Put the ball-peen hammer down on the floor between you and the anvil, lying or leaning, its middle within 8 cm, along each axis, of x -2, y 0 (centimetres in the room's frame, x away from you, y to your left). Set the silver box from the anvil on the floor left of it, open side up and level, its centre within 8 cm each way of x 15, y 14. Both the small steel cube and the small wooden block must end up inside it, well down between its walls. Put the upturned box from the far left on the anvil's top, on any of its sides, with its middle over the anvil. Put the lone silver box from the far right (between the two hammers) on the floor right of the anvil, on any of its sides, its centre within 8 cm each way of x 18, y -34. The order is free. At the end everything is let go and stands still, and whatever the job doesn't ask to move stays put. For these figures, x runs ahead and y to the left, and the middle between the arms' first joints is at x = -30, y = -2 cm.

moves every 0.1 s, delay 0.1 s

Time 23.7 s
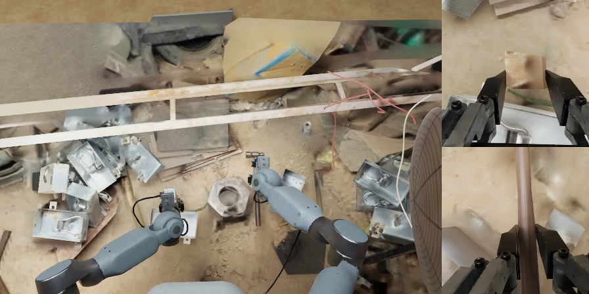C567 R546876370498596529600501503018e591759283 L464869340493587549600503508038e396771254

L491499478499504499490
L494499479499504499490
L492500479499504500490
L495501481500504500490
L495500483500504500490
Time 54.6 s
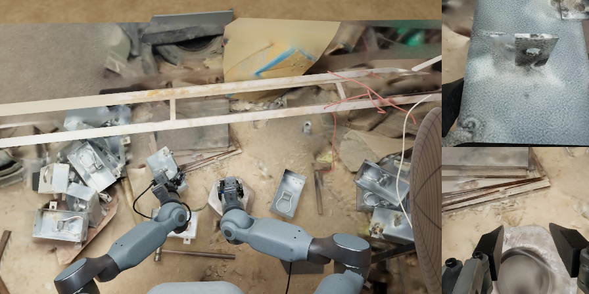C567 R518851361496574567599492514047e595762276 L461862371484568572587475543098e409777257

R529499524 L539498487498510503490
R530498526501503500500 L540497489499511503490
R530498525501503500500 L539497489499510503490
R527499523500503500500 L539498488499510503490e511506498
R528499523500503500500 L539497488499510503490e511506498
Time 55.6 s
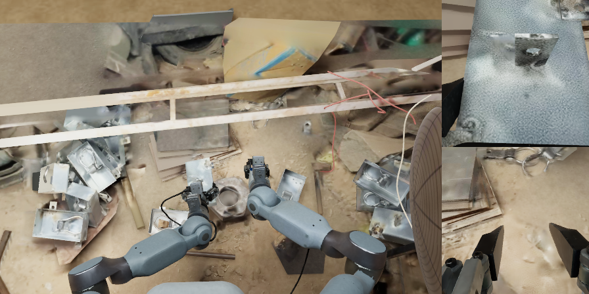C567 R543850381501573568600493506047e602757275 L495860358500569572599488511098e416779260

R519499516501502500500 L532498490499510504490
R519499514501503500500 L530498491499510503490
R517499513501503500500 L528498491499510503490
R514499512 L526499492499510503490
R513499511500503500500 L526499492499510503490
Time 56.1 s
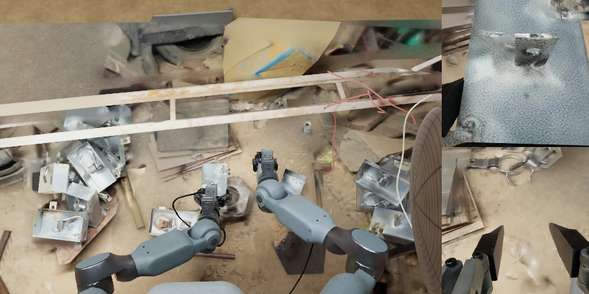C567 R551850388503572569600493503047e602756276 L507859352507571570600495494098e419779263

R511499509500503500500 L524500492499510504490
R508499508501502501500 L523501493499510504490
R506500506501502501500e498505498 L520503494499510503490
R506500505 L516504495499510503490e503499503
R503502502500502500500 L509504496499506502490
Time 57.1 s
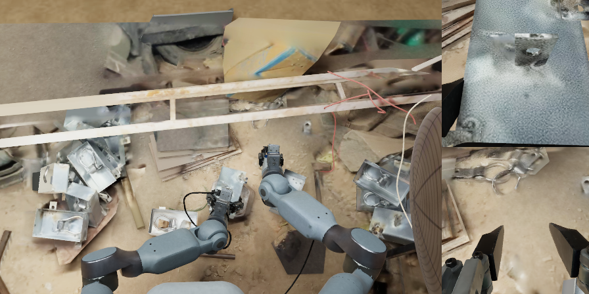C567 R557850393506571570600494497047e601756277 L519862347517573567596504472098e422778267

L505508497
L504509497
L503506497
L503503497
L503502497
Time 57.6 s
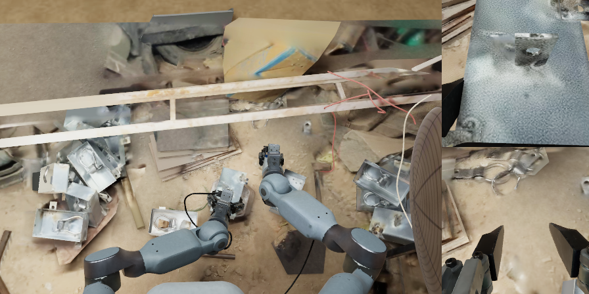C567 R557850393506571570600494497047e601756277 L519864348517573567596504472098e424778267

L503502497
L503502497
L503502497
L502501497
L501501498
L500501498
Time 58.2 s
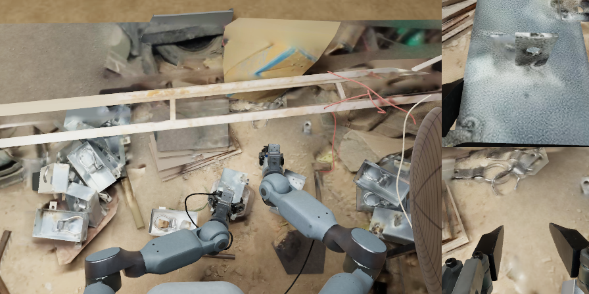C567 R557850393506571570600494497047e601756277 L520864347517573567596504472098e424779267

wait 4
L500501500500500500514
hold
hold
hold
L500489500
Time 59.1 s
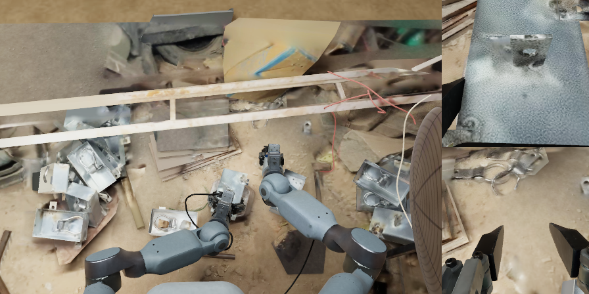C567 R557850393506571570600494497047e601756277 L520864347517573566596504471100e424778267

L500478500
L499460499
L498448497
L500453497
L501464497
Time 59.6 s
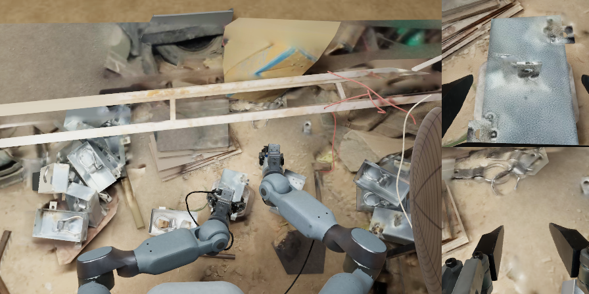C567 R557850393506571570600494497047e601756277 L520849345517573566596504472101e419777267

L499482498
L499493501
L497499502
L497500502
L498500501
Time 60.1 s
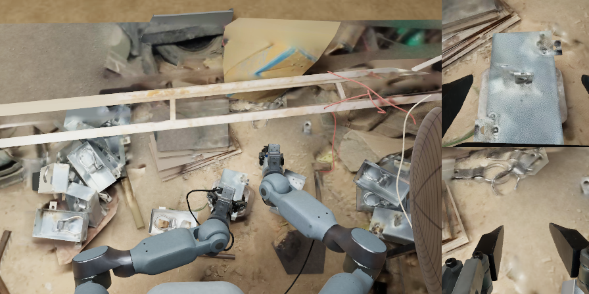C567 R557850393506571570600494497047e601756277 L520842344517573566596503471101e417776267

hold
hold
hold
hold
hold
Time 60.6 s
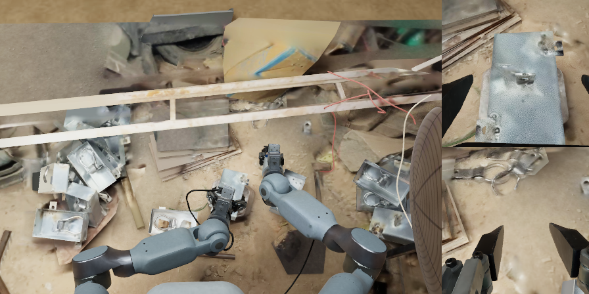C567 R557850393506571570600494497047e601756277 L520842344517573567596504471101e417776267

hold
hold
hold
hold
hold
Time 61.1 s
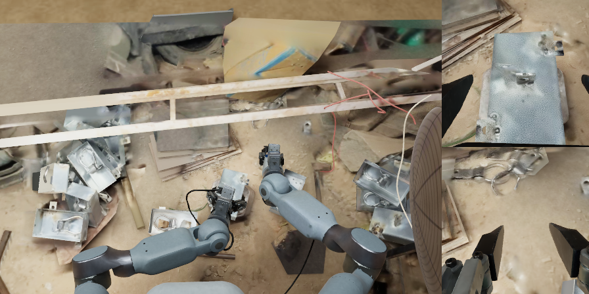C567 R557850393506571570600494497047e601756277 L520842344517573567596504471101e417776267

hold
hold
hold
hold
hold
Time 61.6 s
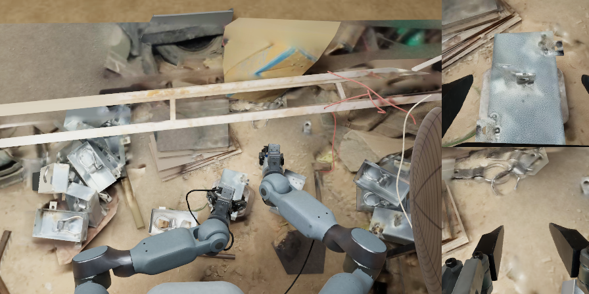C567 R557850393506571570600494497047e601756277 L520842344517573567596504471101e417776267

done
